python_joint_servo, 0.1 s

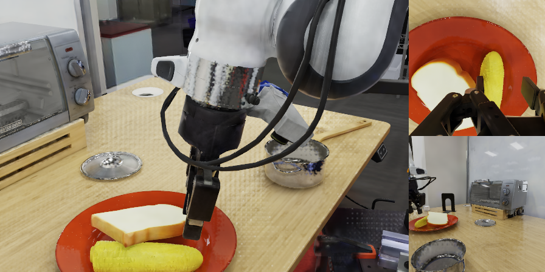R joints 4 -13 3 -164 6 163 -7, 399 45 88, 18 4 -98, -15 99 1, 50. Camera 333 526 420, 10 -91 -40, -99 -11 0
arm.servo_j([0.072, -0.234, 0.049, -2.869, 0.096, 2.839, -0.128])
arm.gripper.move(0.050)

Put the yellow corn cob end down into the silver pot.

arm.servo_j([0.056, -0.232, 0.059, -2.863, 0.074, 2.847, -0.110])
